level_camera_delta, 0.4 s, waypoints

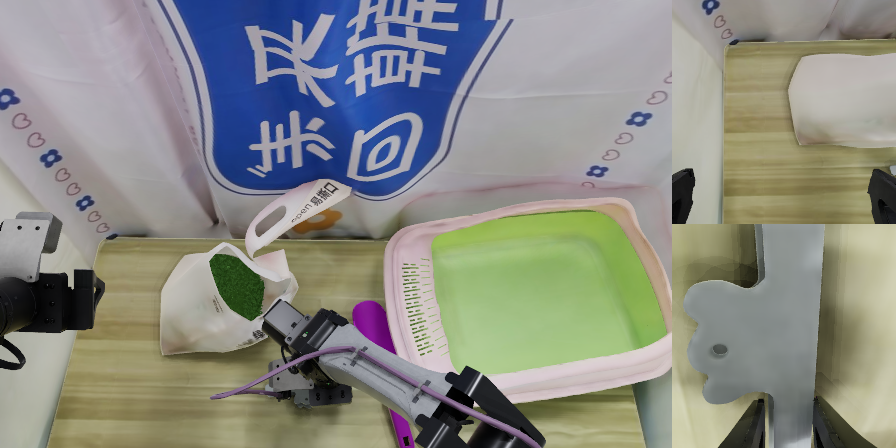R -11 917 161, 4 100 -5, -9 5 99, 23. L -347 614 225, 3 86 51, 100 -1 -4, 90. Camera 943, 0 89 46, 100 0 0

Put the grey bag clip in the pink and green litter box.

R524396514505501506477
